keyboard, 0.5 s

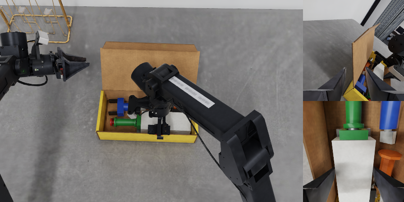R 36 809 347, 1 100 -1, 5 1 100, 66. L -184 688 473, 92 27 28, 38 -49 -78, 34. Camera 853, 1 89 45, 100 -1 0

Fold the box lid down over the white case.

R> a3 r56 s3 i1 e2 j1 x8 L> d15 f6 w7 x1
